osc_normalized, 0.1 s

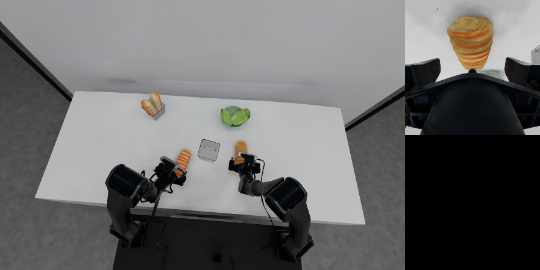R 344 -146 64, 70 -3 -71, 4 100 0, 95. L 277 173 73, 64 -29 -71, 42 91 0, 89. Camera 51 44 1047, 39 2 -92, 7 -100 1

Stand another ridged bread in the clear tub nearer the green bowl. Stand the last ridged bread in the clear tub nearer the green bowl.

[0.000, 0.000, 0.000, 0.000, 0.000, 0.000, -0.92, -0.004, -0.005, -0.017, -0.001, 0.004, -0.010, -0.80]
